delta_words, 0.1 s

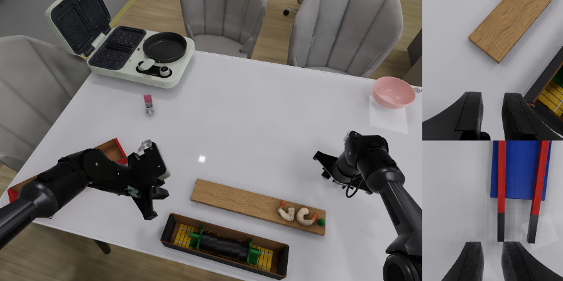R 335 659 312, 14 97 18, 77 0 -64, 13. L -119 576 246, 47 86 18, 36 0 -93, 14. Camera 695, 0 83 55, 100 0 0

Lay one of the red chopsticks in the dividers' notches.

R right 14 up 21 away 9 tipaway 4 cw 2 tipright 3 close 1 L right 0 tipaway 0 close 1
